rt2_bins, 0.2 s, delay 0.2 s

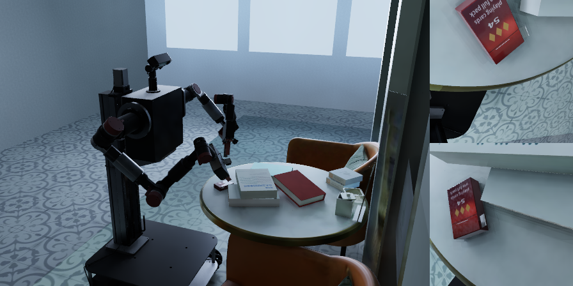R 433 -41 153, 13 69 -72, 60 -63 -49, 70. L 358 173 157, 11 -50 -86, 42 -76 50, 70. Base. Head 0 51. Camera 1008 -1613 909, -35 87 -34, 93 37 0

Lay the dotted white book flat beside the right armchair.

0 128 128 128 128 128 128 0 128 128 128 128 128 128 0 136 129 128 128 128
